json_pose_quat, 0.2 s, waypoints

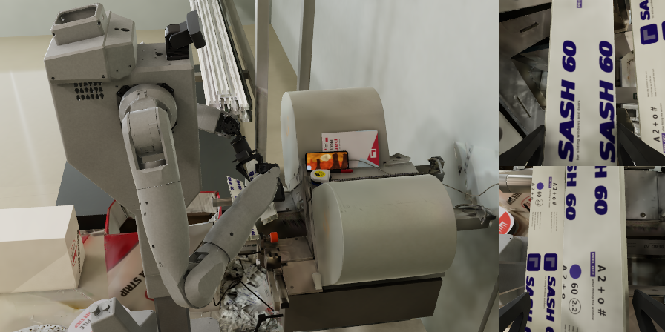R 346 14 166, -2 53 -85, 100 2 -1, 84. L 351 170 155, 37 -59 -72, -90 -1 -44, 56. Camera 68 -1468 1340, 13 82 -56, 99 -15 0
{"right": {"position": [0.346, 0.014, 0.166], "rotation": [0.202, -0.675, -0.684, -0.192], "gripper": 0.084}, "left": {"position": [0.351, 0.170, 0.155], "rotation": [0.060, 0.609, -0.699, 0.369], "gripper": 0.056}}

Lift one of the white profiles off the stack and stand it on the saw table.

{"right": {"position": [0.362, 0.014, 0.167], "rotation": [0.187, -0.684, -0.681, -0.184], "gripper": 0.085}, "left": {"position": [0.358, 0.157, 0.157], "rotation": [0.008, 0.573, -0.703, 0.422], "gripper": 0.016}}
